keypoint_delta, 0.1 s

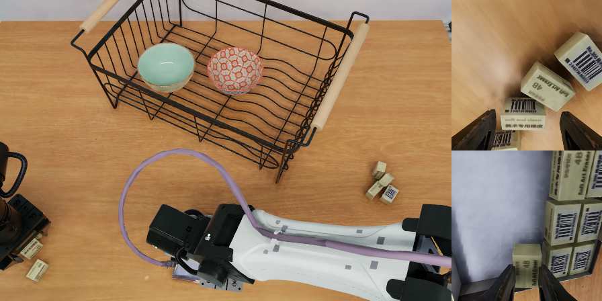R 2 691 186, 3 96 28, 13 -28 95, 19. L -343 695 203, 0 100 -1, 59 1 81, 52. Camera 721, 0 87 49, 100 0 0

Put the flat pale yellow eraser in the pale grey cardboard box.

R503501506502498504501502491 L501502501498502490502500499
